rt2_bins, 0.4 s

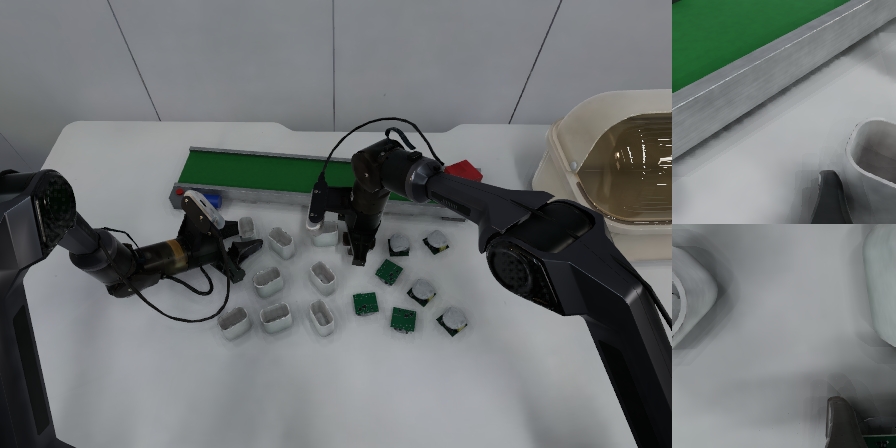R 421 -4 15, 7 11 -99, 99 -11 6, 37. L 429 193 18, 58 -69 -44, -76 -65 2, 46. Camera -13 33 677, 58 0 -82, -1 -100 0

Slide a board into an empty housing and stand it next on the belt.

0 127 128 153 129 127 126 255 127 128 132 128 129 128 254
